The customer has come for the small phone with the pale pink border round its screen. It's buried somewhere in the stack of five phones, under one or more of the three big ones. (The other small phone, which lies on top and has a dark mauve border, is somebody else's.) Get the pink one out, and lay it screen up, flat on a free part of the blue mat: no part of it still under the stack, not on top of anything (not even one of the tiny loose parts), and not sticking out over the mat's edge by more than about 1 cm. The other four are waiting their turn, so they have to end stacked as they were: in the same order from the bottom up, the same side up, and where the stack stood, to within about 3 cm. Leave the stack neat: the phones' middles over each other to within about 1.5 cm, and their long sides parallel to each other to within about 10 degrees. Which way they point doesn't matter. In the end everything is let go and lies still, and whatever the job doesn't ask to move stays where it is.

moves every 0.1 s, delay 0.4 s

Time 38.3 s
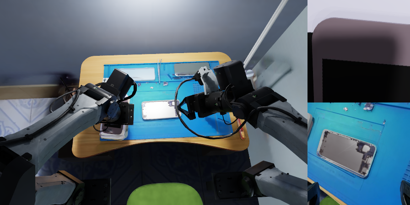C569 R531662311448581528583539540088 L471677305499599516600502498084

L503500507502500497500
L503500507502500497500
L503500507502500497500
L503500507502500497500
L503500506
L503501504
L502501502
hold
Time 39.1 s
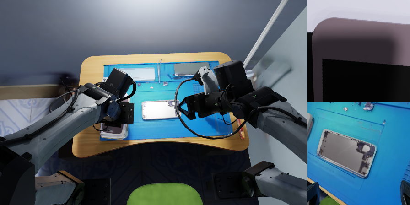C569 R531662311448581528583539540088 L472677306500599517600500498084

hold
hold
L498502499499500502500
L497503498498499503500
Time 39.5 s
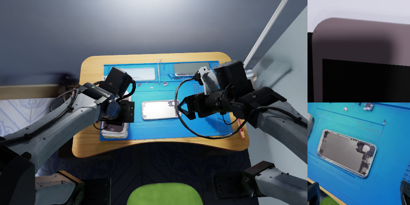C569 R531662311448581528583539540088 L473677307502598519600498497084

L496504497498499503500
L495504497498499504500
L495502497499499503500
L495502498499499503500
L495502498499499503500
L495502497499499503500
L496502497499499503500
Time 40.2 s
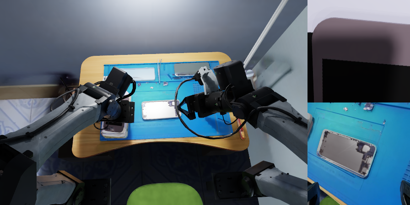C569 R531662311448581528583539540088 L472677307502598518600499497084

L495502498499499503500
L495502497499499503500
L495502497499499503500
L495502498499499503500
L496502497499499503500
L496502497499499503500
L495502498499499503500
L495502498499499503500
L495502497499499503500
L495502498499499503500
L495502497499499503500
L496502497499499503500
L495502497499499503500
L495502498499499503500
L495502498499499503500
L496502497499499503500
L496502498499499503500
L495502497499499503500
L495502498499499503500
L495502498499499503500
L495502499499499502500
L495502500
L495502500499498501500
L496501500
L497502500
L498503499
L498504498498500502500
L498505498498500502500
L498506498497500502500
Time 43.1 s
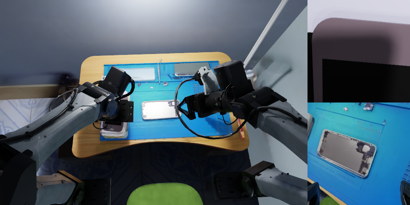C569 R531662311448581528583539540088 L472678307502598518600499499084

L498506498497500502500
L498507498
L498507499
L498508499
L498509498
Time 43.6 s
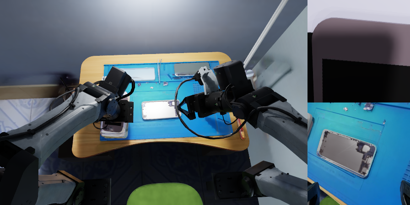C569 R531662311448581528583539540088 L471679307501599516600499499084

L497510497
L497512496
L496511495
L496510494
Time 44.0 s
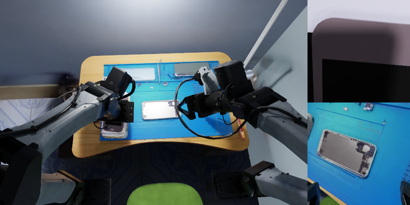C569 R531662311448581528583539540088 L472680307501599516600499499084

L496508494
L496507494
L496507494
L496507494
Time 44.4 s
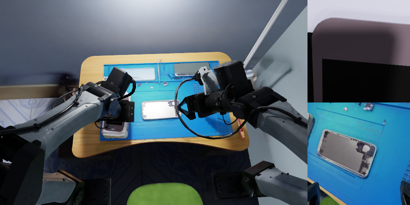C569 R531662311448581528583539540088 L472681308501599516600499499084

L496507493498499502500
L496507493498499502500
L496506494
L496506494498500502500
L496506494498500502500
L496506494498499502500
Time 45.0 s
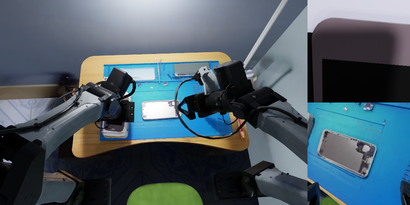C569 R531662311448581528583539540088 L472681308501599517600499499084

L496506493497499502500
L496506493497499502500
L496505493497500502500
L496506493497500502500
L496505493497499502500
L496506493497499502500
L496506493497499502500
L496506493497499502500
L496505493497500502500
L496505493497500502500
L496505493497500502500
L496505493497499502500
L496505493497499502500
L496505493498500502514
L496505493498500502514
L496505493498500502510
L496505493497500502500
L496505493497500502500
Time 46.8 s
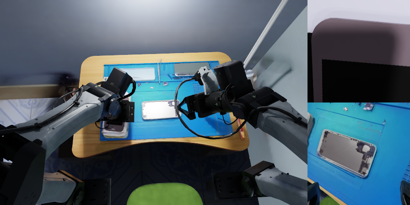C569 R531662311448581528583539540088 L472682308501599517600499499086

L496505493497500502500
L497504495498502502500
L498503496498505502500
L498502497499506502500
L499501498499507502500
L498501498499505502500
L498502498499504501500
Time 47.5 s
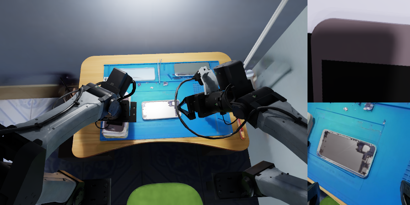C569 R531662311448581528583539540088 L472682308501599517600499498097

L498502498
L498502498
L499502497
L499502497
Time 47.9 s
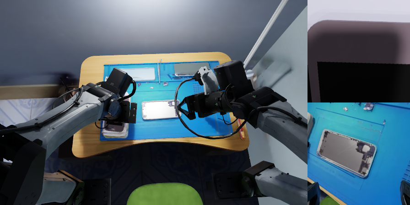C569 R531662311448581528583539540088 L472682308501599517600500493097

L499501497
L499502497
L499502497
L499502497
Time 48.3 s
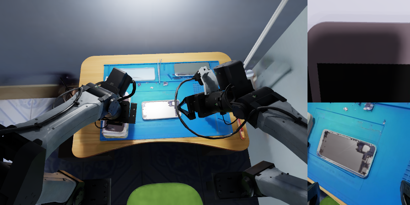C569 R531662311448581528583539540088 L472682308501599517600500492097

L499502497
L499501497
L499502497
L499501497
L499501497
L499501497
L499501497
L499501497
L499501498
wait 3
L500500499500499500460
L500500500500499500460
L500500500500499500460
L500500500500500500460
L500500500500500500460
R490500499501503498500 L500488500
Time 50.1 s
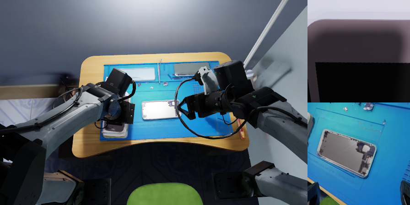C569 R531662311448581528583539540088 L472682308501599517600500491084

R479501498502505496500 L500475500
R466500498503509494500 L498460501
R461500502504513493500 L497447504
R460498508505517493500 L498437511505499498490
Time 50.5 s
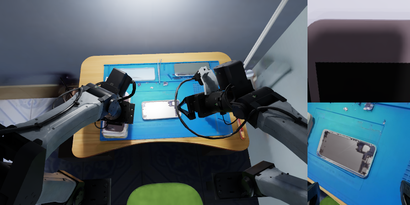C569 R531662311448581528583539540088 L472682308501599517600500491084

R459494512508519493500 L488446520506504498490
R459493513508520493500 L476460523505509498490
R460494512508520493500 L466472523504513499490
R462496510508521493500 L464479523504516499490
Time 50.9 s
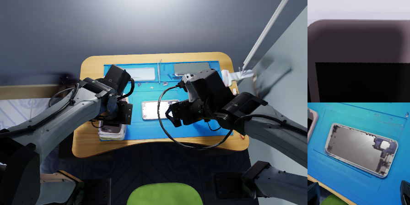C569 R520664306455584529586533540088 L470676306499599511600502492084

R465498507507520491500 L468479527505519498490
R467500505507520490500 L470480532507520497490
R481500506506516492500 L482482529507517497490
R482500505506516492500 L485484527507516498490
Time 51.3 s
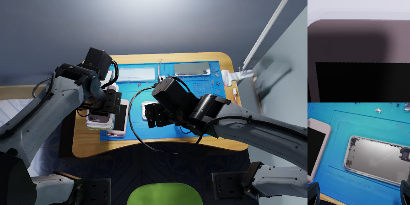C569 R504663306465585538592524531088 L460668311500599512599501489084

R480501503505516490500 L486484526507515498490
R468501502506516489500 L483483528507514497490
R466504498506517487500 L487483525508510498490
R474506498507518486500 L495483520508508498490
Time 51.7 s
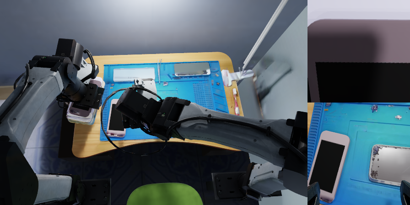C569 R492663306476585546596517521088 L448666316502599510597500477084

R485506500507517486500 L504484515507506498490
R498513500505513488500 L506484515507504498490
R508517501504509490500 L507484515507503498490
R510519502503507492500 L506484515507502498490
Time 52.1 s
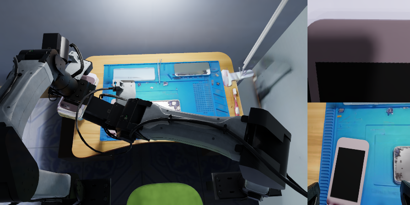C569 R477663306487585551599510509088 L442666319504599510595500468084

R506518502503504493500 L506484515507502498490
R503517502503503494500 L506484515507502498490
R501515502504502495500 L506484515507501498490
R500513501504502496500 L506484515507501498490
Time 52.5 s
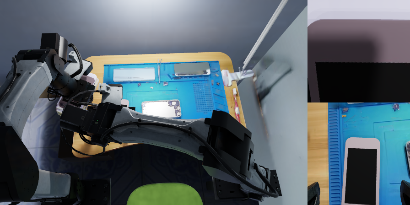C569 R472666305497584554600504499088 L442666319504599510594500465084

R498512502504501497500 L506484515507501498490
R498512502504501497500 L505484515507501498490
R499512502503501497500 L505484515507501498490
R500510502503501497500 L505484515507501498490
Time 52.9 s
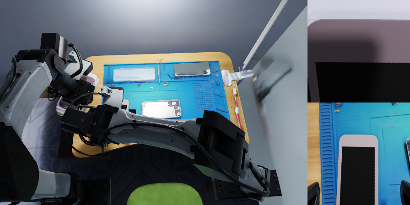C569 R472670305501584554600501497088 L442666319504599510593500464084

R501507502503501497500 L506484515507501498490
R502507502503501497500 L506484515507501498490
R502506501503501496500 L505486513506501498490
R502507501503501496500 L505488511505501498490
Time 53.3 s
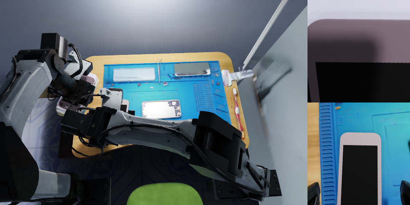C569 R471672305501584555600501497088 L442666319504599510593500464084

R503507501503501496500 L504489510505501498490
R502506502503501497500 L504489510505501498490
R502505502503501497500 L504489510505501498490
R502505502503502497500 L504489510505501499490
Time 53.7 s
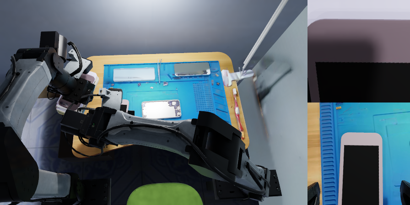C569 R471672305500584555600501497088 L442665320505599511593500464084

R503505502503501496500 L504489510505501499490
R503505502503501496500 L504489510505501499490
R502505502503501497500 L503489510505500499490
R501505502503501497500 L503489510505500499490
R502505502503501497500 L503489510505500499490
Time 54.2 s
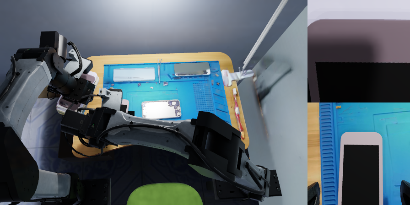C569 R471672305501584555600501497088 L442665320505599512593499464084

R502505502503501497500 L503489510505501499490
R502505502503501497500 L503489510505500499490
R502505502503501496500 L503490509505500499490
R503505502503501496500 L503491508504500499490
R502505502503501496500 L503491508504501499490
R501505502503501497500 L503491508504501499490
R502505502503501497500 L503492507504501499490
R502505502503501497500 L503492507504500499490
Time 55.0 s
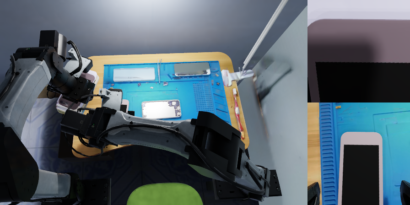C569 R471672305501584555600501497088 L442664321505599512593499464084

R502505502503501497500 L503492507504500499490
R502505502503501497500 L503492507504500499490
R502505502503501496500 L503492507504501499490
R503513502504503495500 L503492507504501499490
R503521503506505494500 L503492507504501499490
R502528503506505494500 L503492507503500499490
R502530503505504495500 L503492506503500499490
R501525503505502497500 L503494505503500499490
R502522504504502498500 L502496503
R504521503504501497500 L502497502
R505522502504501496500 L502497502
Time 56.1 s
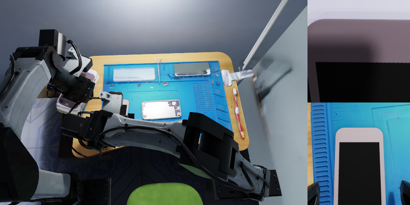C569 R471678305505583555600498494088 L443664322506599514593499464084

R506520502503501496500 L502497502
R507519502503501495500 L502497502
R508519501502502495500 L502497502
R507519501502502495500 L501497502
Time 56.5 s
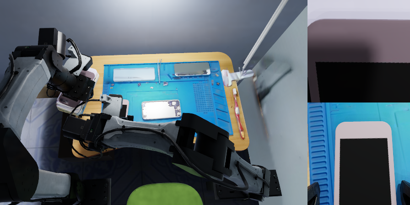C569 R470682306504583556600500494088 L443663322506599514593499464084

R508519501501502495460 L501497502
R508519501501501495460 L501497502
R507519501501501495460 L500497502
R508519500500501495460 L500497502
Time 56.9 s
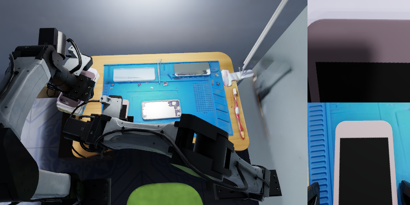C569 R470683306504582558600500494088 L443663322506599514593499464084

R508519500500501495460 L500497502
R508519501500501495460 L500497502
R508509500500501495490 L500497502
R508499500500501495490 L500497502
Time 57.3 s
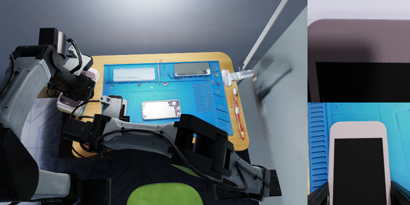C569 R470682306504581558600500494064 L443663323507599514593499464084

R508484500500501495490 L500497502
R508470501501501495490 L500497502
R508461501501501496490 L500498502
R520462502502500498490 L500498501
R535464503502499498490
R539469503
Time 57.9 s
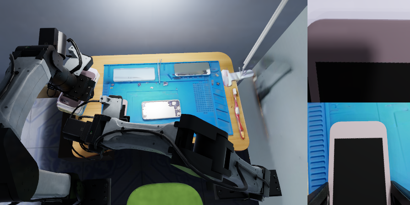C569 R470682305505582558600499494064 L443663323507599514593499464084

R540476506502498500490 L507499496500498500490
R539486507502497501490 L513499492500496500490
R538492506502496500490 L516500489500495500490
R536491507502496501490 L522503482499492501490
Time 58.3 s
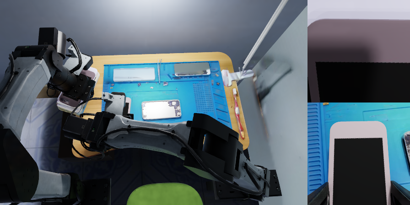C569 R476674305506582557600496494064 L443663323507599515593499464084

R533490507503495503490 L526508475497488501490
R533490506503495503490 L529510472496486502490
R535491507503495502490 L529509472497484502490
R534491508503495502490 L527509473497482503490
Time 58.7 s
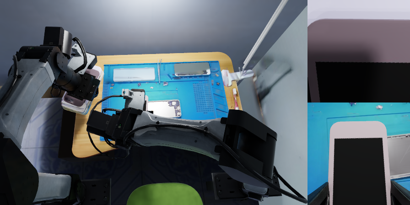C569 R491671305507583556600494496064 L448660322508598518594499465084

R533492507502496502490 L524509474497481503490
R535493507502495502490 L520517476497482503490
R536493506502495502490 L516525477497482504490
R534494506502495501490 L511529480498484505490
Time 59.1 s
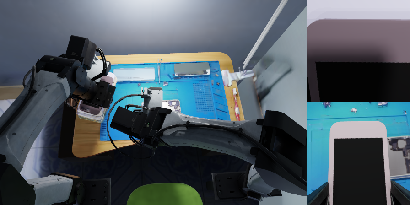C569 R504670306504583556600495500064 L461660315508598518596498472084

R533494506502495501490 L503537488499487505490
R533494506503494502490 L496544497500490505490
R534496505502494501490 L491548502501493505490
R535496505502494501490 L489538504501495506490
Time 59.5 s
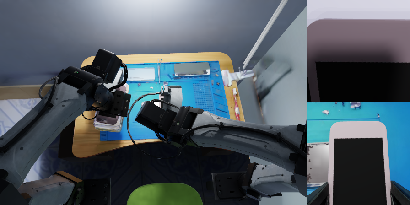C569 R517670307501583555600497503064 L472663308507598517598496483084

R531496506502493501490 L491525504501497505490
R527498505502493501490 L491513505501497505490
R519498504502493500490 L491511503501498505490
R510503504502494500490 L489512500499498506490
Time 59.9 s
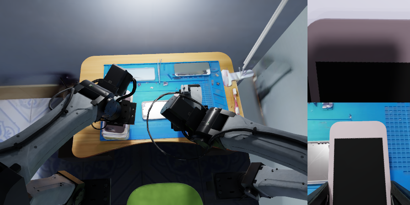C569 R530669308499583555600498506064 L474673304505599516599496490084

R505507504502496501490 L488512499499498506490
R503509504502497501490 L488513498498498506490
R501507505503498502490 L488513498498498507490
R499503507504499502490 L488513498498498507490
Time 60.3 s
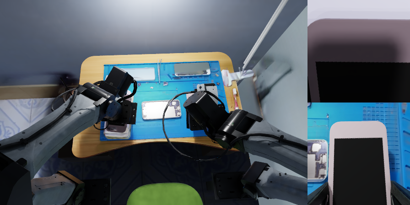C569 R540670308496584555600498509064 L475675306506598518599495491084

R499502508504500502490 L488513498498498507490
R500502508504500502490 L488513498498499507490
R501504507503500502490 L488513497498499507490
R500503505503500502490 L489511497498499506490
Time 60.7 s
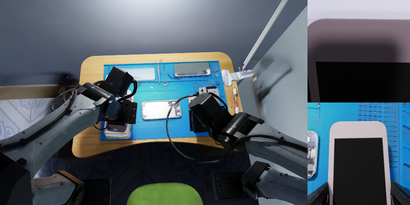C569 R543674307496584553599497512064 L475675306507598519599495491084

R498500505503500502490 L490509497498499505490
R497497506503500502490 L491510497498499504490
R497496506503500501490 L491510497498499504490
R497497505503500501490 L491510497498499504490
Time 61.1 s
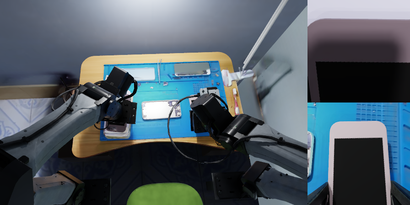C569 R544676308495584554599498512064 L475675306505598518600497492084

R497497505 L491510496498499505490
R498497505 L490510496498499505490
R498497505 L491509496498499504490
R499497505 L492507497499499504490
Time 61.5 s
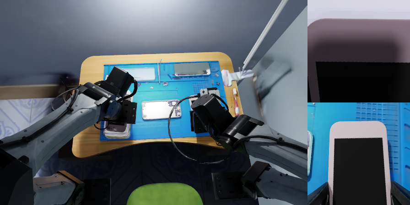C569 R544676308494584554599498513064 L475675306505598518600497492084

R498497505 L493506498499499503490
R498497505 L493506498499499503490
R498497505 L493506498499499503490
R498497505 L493506497499499503490
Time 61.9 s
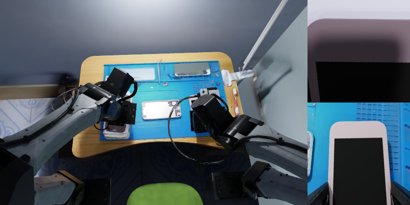C569 R544676308494584554599498513064 L474676306504598518600498492084

R498497505 L493506497498499503490
R498497505 L493506497498499503490
R498497505 L493506497499499503490
R498497505 L493506497499499503490
R498497504 L493506497498499503490
R499498503 L493505498498499503490
R500499502 L493505498499499503490
R501499502 L493505498499499503490
R501499502 L493505498499499503490
L493505498499499503490
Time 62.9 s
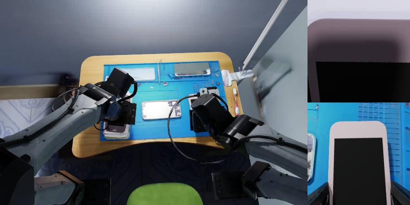C569 R543676309493583555599499513064 L474676306504598518600498492084

L493505498499499503490
L494505498499500503490
L495504498
L497503498
L498502499
L499502499
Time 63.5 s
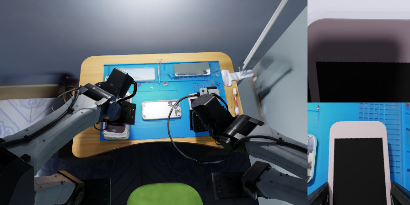C569 R543676309493583556599500513064 L473677306503598518600499492084

L499501499
hold
L499501499
L499501499
